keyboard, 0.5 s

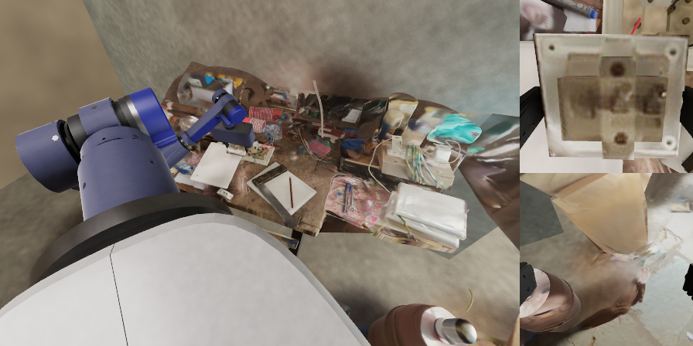R 744 709 -131, 69 59 42, 53 -2 -85, 82. L -87 658 712, 8 95 30, 96 1 -28, 73. Base. Head 60 49. Camera 723, 0 75 66, 100 0 0

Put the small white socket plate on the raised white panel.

R> w1 L> a80 f20 w21 i1 e1 x40 B 0 0 0.2
